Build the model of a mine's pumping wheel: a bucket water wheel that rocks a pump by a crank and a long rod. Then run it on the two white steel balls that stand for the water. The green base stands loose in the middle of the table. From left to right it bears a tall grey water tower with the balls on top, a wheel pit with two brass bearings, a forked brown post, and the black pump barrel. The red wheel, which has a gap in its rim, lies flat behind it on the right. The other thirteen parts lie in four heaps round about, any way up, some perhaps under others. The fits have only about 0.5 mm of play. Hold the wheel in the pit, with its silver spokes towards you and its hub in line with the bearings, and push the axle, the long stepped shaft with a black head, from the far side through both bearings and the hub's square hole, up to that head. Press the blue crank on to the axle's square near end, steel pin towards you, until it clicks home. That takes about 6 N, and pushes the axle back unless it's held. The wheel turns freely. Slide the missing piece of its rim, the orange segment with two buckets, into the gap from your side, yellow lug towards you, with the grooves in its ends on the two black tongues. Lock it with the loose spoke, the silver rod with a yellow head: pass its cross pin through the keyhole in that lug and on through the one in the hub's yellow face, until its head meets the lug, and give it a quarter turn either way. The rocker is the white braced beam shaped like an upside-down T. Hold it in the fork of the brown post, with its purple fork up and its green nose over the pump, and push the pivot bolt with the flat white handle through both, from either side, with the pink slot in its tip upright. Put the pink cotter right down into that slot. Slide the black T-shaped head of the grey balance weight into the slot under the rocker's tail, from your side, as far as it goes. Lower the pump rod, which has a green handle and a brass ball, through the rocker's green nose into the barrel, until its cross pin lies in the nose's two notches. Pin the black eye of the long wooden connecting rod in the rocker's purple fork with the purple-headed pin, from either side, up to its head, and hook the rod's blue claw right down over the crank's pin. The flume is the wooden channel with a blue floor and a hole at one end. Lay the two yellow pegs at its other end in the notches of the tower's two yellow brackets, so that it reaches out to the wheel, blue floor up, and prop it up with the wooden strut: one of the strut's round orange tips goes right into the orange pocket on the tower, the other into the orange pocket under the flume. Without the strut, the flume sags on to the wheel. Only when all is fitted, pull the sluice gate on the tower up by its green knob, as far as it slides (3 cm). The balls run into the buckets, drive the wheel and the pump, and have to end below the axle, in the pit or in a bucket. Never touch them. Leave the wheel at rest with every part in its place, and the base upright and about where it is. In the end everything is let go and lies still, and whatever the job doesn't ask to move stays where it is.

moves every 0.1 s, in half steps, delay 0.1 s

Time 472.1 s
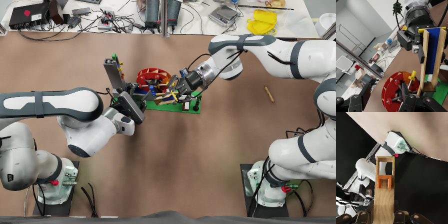C563 R498687357420513442554557439031e620609325 L476679365548532582554563444056e343606288

R487462520493500507490 L531560468494512501500
R487462520494500508490 L526558472496510502500
R487466520494500506490 L524556475496510502500
R490478515494500506490 L521556475497510505500
R493490510 L520556477497510505500
